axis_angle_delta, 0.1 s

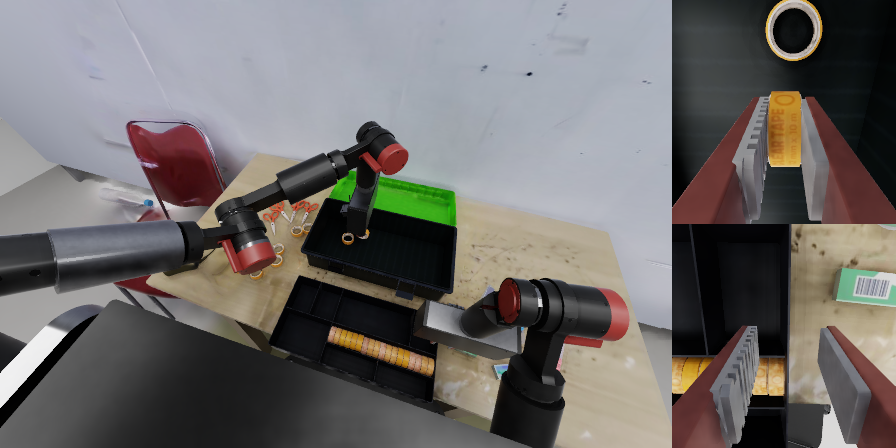R 318 -131 83, 14 0 -99, 0 -100 0, 29. L 550 97 70, 0 0 -100, 100 0 0, 13. Base. Head 18 52. Camera 106 18 660, 59 20 -78, 30 -95 -1

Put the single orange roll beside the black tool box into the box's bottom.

right gripper: 2.8
left position: 0.1 -0.1 -0.5; rotation: -0.79 -0.58 -0.21 0.2; gripper: 0.0
head: 0.0 -0.1
